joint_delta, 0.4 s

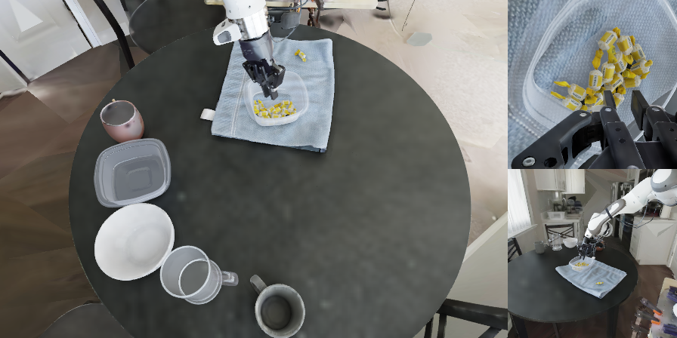R joints 134 -45 -142 -105 -9 151 32, 690 -79 85, 24 29 -93, 62 69 37, 23. Camera 1220 -106 676, -45 -1 -89, -4 100 0

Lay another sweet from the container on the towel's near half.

R519468470474477575518501
